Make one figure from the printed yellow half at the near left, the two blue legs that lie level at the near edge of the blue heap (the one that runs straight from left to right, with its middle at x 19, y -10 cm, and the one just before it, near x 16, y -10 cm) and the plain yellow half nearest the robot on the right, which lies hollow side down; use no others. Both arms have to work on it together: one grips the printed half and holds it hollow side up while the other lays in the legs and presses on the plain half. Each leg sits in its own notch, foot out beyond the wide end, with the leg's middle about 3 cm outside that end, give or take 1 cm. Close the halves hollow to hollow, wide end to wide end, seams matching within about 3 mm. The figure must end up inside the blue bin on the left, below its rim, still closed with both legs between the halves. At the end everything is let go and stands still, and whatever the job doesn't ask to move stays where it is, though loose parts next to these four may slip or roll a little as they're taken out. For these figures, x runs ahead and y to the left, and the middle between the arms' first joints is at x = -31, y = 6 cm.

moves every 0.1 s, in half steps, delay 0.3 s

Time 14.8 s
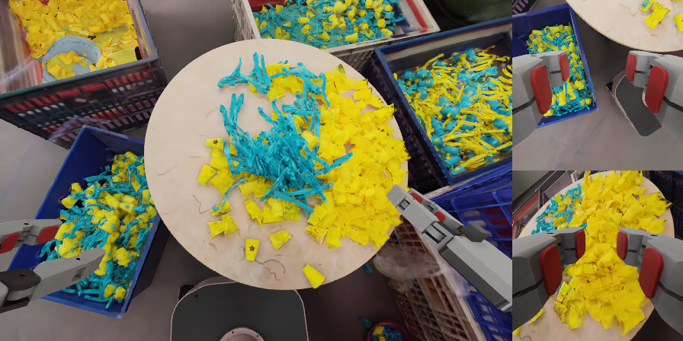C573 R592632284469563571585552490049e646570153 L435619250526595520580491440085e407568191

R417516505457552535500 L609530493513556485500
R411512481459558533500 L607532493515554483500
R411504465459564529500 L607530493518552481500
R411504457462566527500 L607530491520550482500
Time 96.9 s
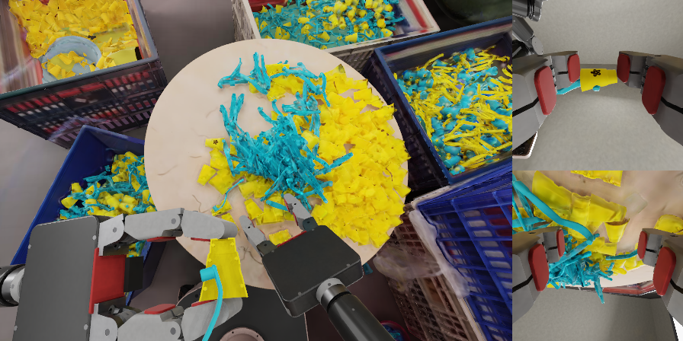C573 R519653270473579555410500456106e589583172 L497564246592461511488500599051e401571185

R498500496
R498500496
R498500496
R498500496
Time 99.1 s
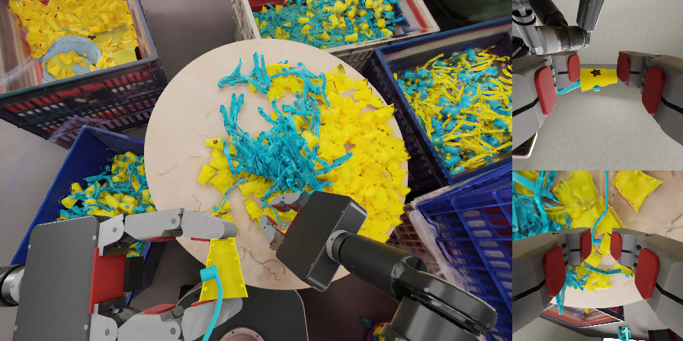C573 R523652270478595522455510411031e585569201 L497564246592461511488500599051e401571185

Re507490513
Re509498507
R502500504
hold
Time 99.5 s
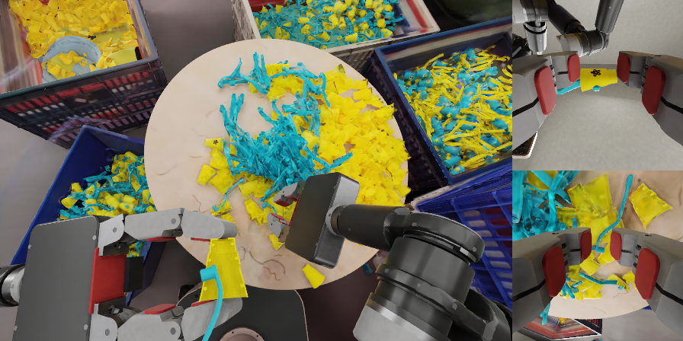C573 R524652271480597517463508407031e584562209 L497564246592461511488500599051e401571185

hold
hold
hold
R507502493500504498490
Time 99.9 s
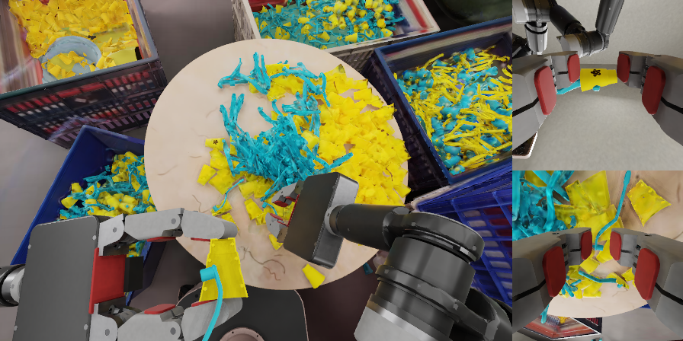C573 R524652271480597517463509407030e585562210 L497564246592461511488500599051e401571185

R511506487499508494491
R516512477497512490500
R523512470499516486500
R523512466499516486500
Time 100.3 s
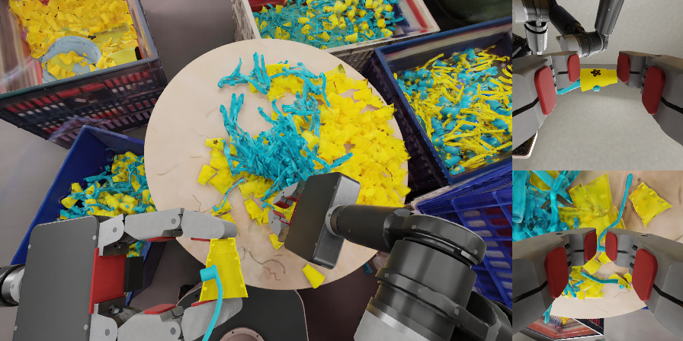C573 R526652271483597518461510409020e584562209 L497564246592461511488500599051e401571185

R521514466497516486500e483498493
R514510475499512488500e486494499
R509506487501506492500
R505504492
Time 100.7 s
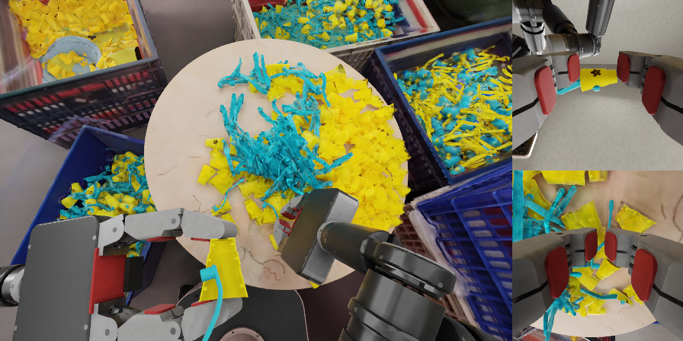C573 R531655264496598518450513414019e580563207 L497564246592461511488500599051e401571185

hold
hold
hold
R500502502
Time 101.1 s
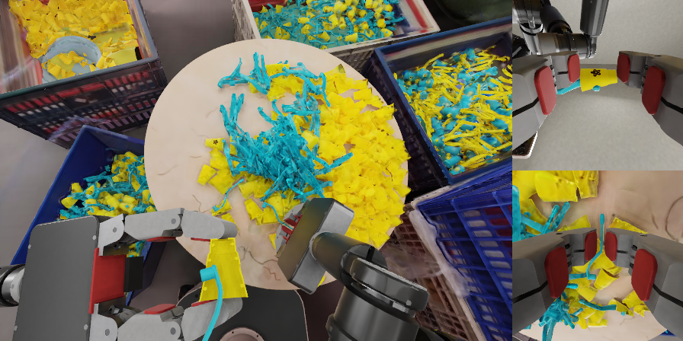C573 R532656262500598517449515416020e578562207 L497564246592461511488500599051e401571185

R500504502
R500504500
hold
R500504500
R500504502
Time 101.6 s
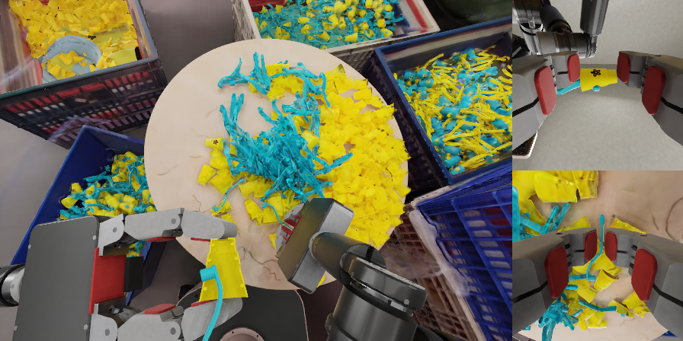C573 R532656262500598517449515416020e578562207 L497564246592461511488500599051e401571185

R500504502
hold
R500504500
R500506500
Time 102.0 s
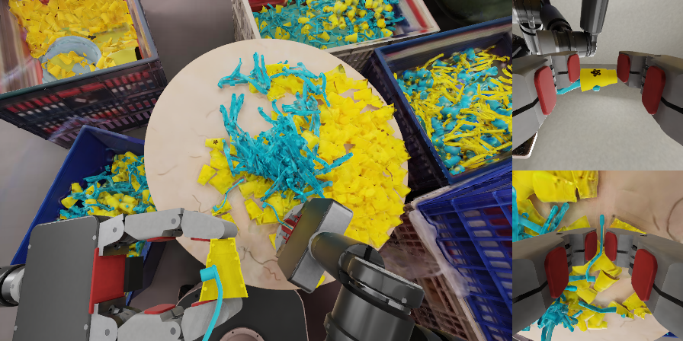C573 R532657262500598517449515416020e578562207 L497564246592461511488500599051e401571185

R500506500
hold
R500502500
R500504502
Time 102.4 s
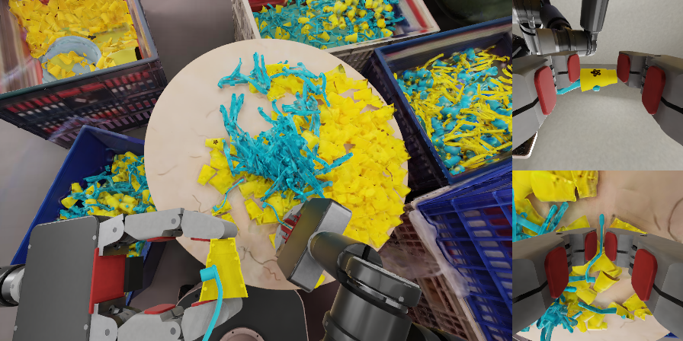C573 R532658262500598517449515416020e578562207 L497564246592461511488500599051e401571185

R500506502
hold
R500502500
R500504500
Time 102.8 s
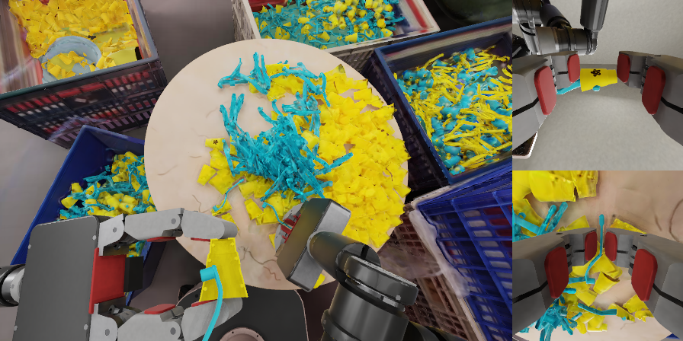C573 R532659262500598517449515416020e578562207 L497564246592461511488500599051e401571185

R502506500
R500504500
R500504500
R500504500
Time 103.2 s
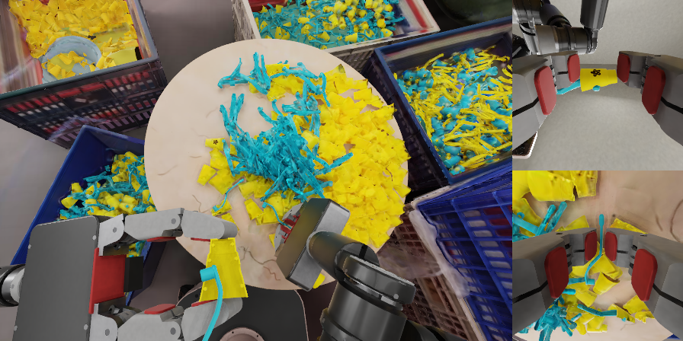C573 R532659263500598517449515416020e578562207 L497564246592461511488500599051e401571185

R500506500
R500504500
R500504500
R500504502
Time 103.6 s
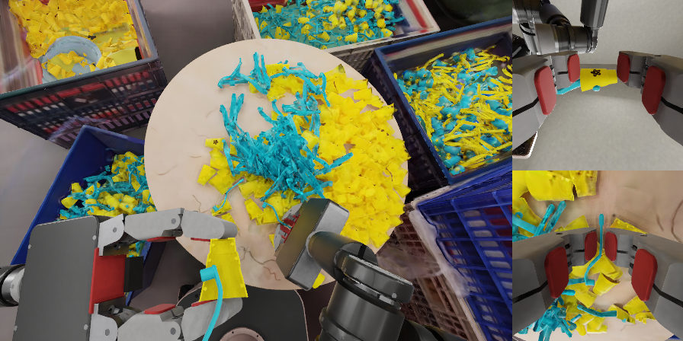C573 R532660263500598517449515416020e578562207 L497564246592461511488500599051e401571185

R500504502
R500500500
R500500500
hold
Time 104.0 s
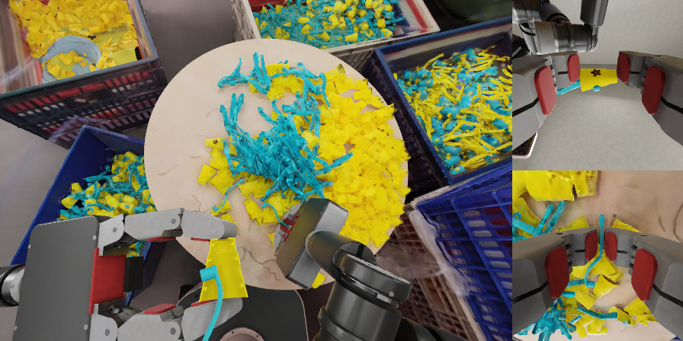C573 R532660263500598518449515416019e578562207 L497564246592461511488500599051e401571185

R500500500
R500498498
hold
hold
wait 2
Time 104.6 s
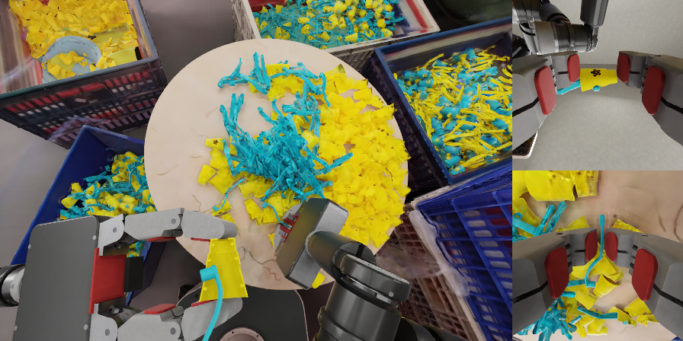C573 R532660263500598518449515416019e578562207 L497564246592461511488500599051e401571185

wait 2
R500500502500500500493
R500500500500500500493
hold
R500502500
R500502502500500500495
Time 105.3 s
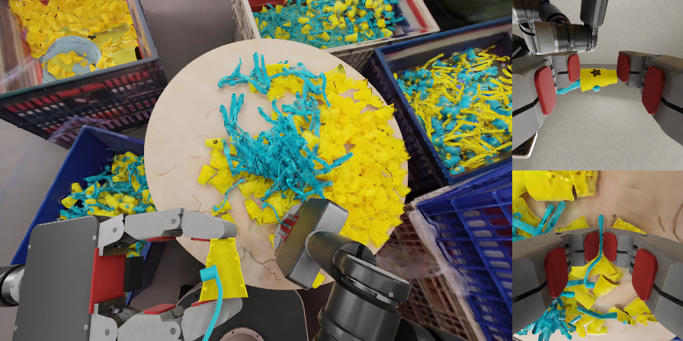C573 R532660263500598518449515416012e578562207 L497564246592461511488500599051e401571185

R500502500500500500495
R500502500500500500506
R500500500500500500505
R500500500500500500505
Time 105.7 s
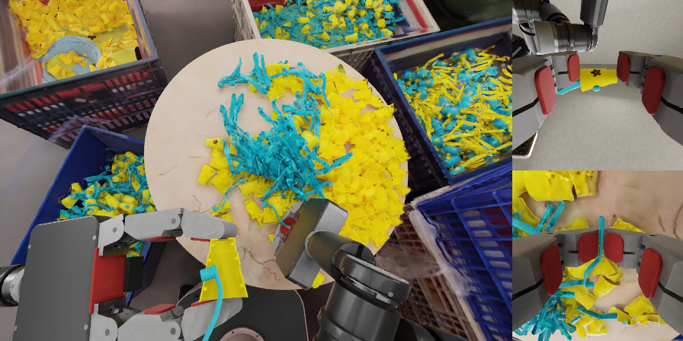C573 R532661263500598518449515416002e578562207 L497564246592461511488500599051e401571185

R500502500500500500506
R500500500500500500506
R500500500500500500506
R500494500500500500505
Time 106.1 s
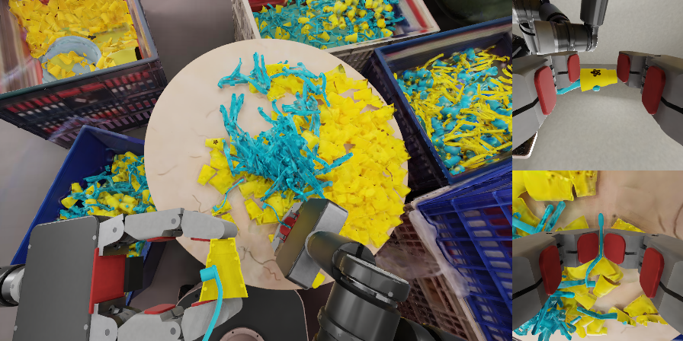C573 R532661263500598518449515416002e578562207 L497564246592461511488500599051e401571185

R500488500500500500505
R499482490496492500506
R498480478494484500505
R493488459488468503506
R493500439482456503506
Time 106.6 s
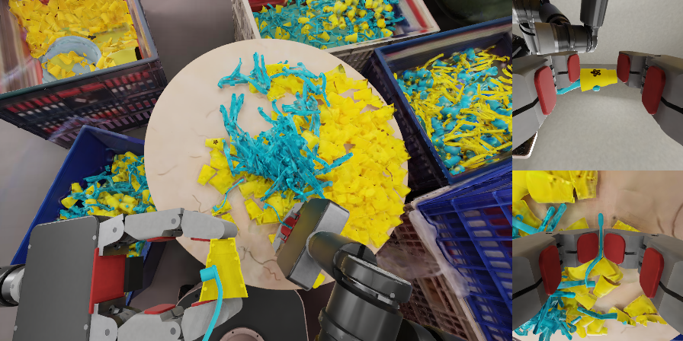C573 R532659261500599515451514414004e579562207 L497564246592461511488500599051e401571185

R495504433482452504500
R494504431481450506505
R495508437483456507505
R495510441487462507505
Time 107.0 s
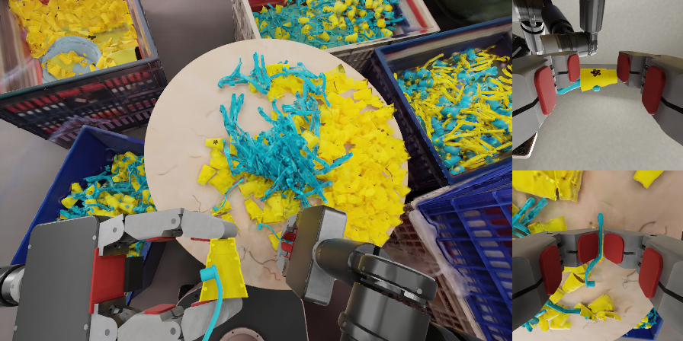C573 R530658249495600503480502402003e582563208 L497564246592461511488500599051e401571185

R498514456492478505505e507518485
R501518468496490502506
R500514478498496502506
R501510488500500500505
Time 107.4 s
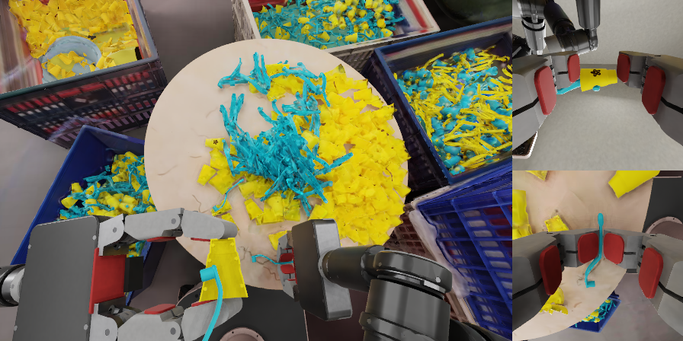C573 R529659237490599492508492401003e585565207 L497564246592461511488500599051e401571185

R502504496500500500505
R500500498500500500506
R500500500500500500506
R500500500500500500506
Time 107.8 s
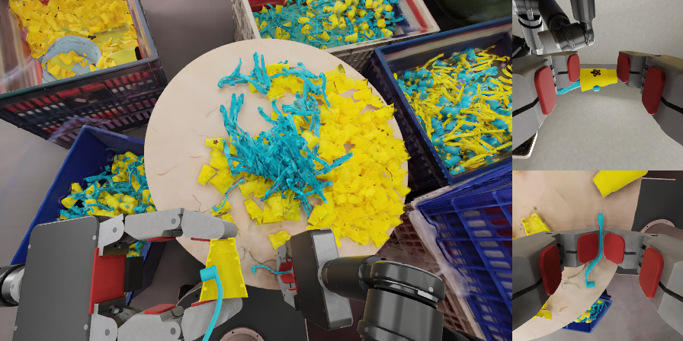C573 R530662234490599491509491401003e585567205 L497564246592461511488500599051e401571185

R500500500500500500505
hold
R500500500500500500506
R500500500500500500506
R500500500500500500505
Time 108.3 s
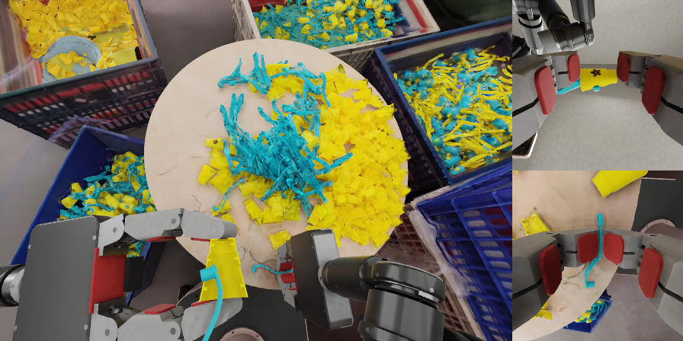C573 R530662234490599491509491401002e586567205 L497564246592461511488500599051e401571185

R500500500500500500506
R500502502500500500506
R500504502500500500506
R500504502500500500505
R500504504
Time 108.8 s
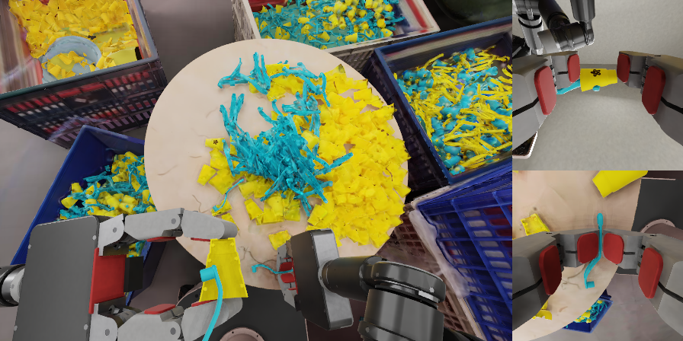C573 R529661234490599491509492401003e586567205 L497564246592461511488500599051e401571185

R500504504500500500505
R500504504500500500506
R500502504500500500506
R500504502500500500505
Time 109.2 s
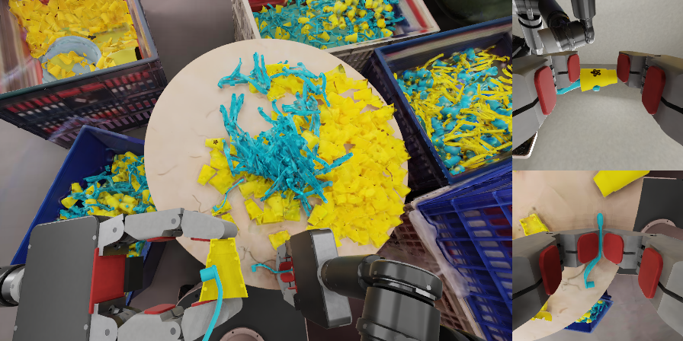C573 R530663234490599490509491401002e586567205 L497564246592461511488500599051e401571185

R500504500500500500506
R500504500500500500506
R500504502500500500505
R500506500
